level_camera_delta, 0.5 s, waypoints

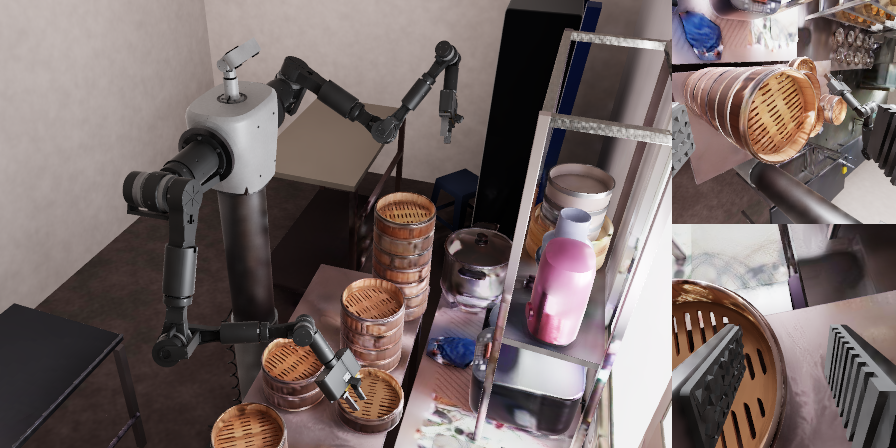R 62 1394 1125, 54 78 -32, -50 0 -86, 37. L 379 903 1860, -11 74 -67, -31 -66 -68, 80. Camera 1540, 0 56 83, 100 0 0

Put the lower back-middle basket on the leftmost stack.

R499589501501500501498
